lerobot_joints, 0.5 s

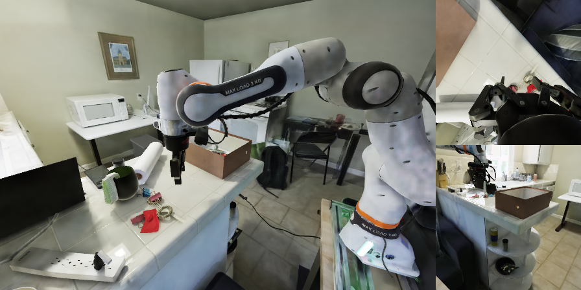R joints 22 28 5 -81 -2 109 -6, 627 305 113, -2 2 -100, -54 84 2, 76. Camera 262 676 471, 45 -79 -42, -86 -51 2
{"j1.pos": 21.7, "j2.pos": 28.1, "j3.pos": 5.2, "j4.pos": -81.4, "j5.pos": -2.1, "j6.pos": 109.2, "j7.pos": -6.2, "grip.pos": 87}

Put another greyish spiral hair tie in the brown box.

{"j1.pos": 25.7, "j2.pos": 35.1, "j3.pos": 5.8, "j4.pos": -72.2, "j5.pos": -4.1, "j6.pos": 107.1, "j7.pos": -3.0, "grip.pos": 86}
